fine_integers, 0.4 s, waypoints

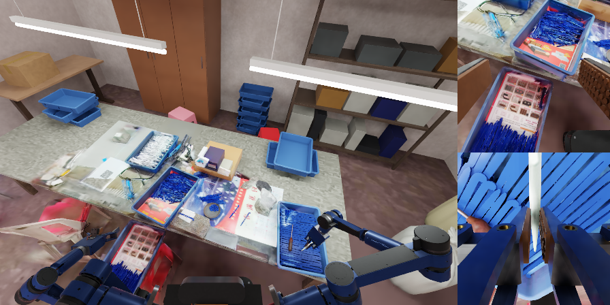R 318 -526 105, -7 13 -99, -87 -50 0, 8. L 315 521 337, 77 -7 -64, -1 -99 11, 75. Camera -105 -18 1298, 71 -3 -71, -1 -100 3
31849,-52614,10522,-26488,15317,1902,768,31469,52148,33659,27530,615,12918,7509

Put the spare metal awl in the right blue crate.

31445,-53594,10583,-26436,15404,1787,0,31454,52148,33637,27540,623,12896,7509
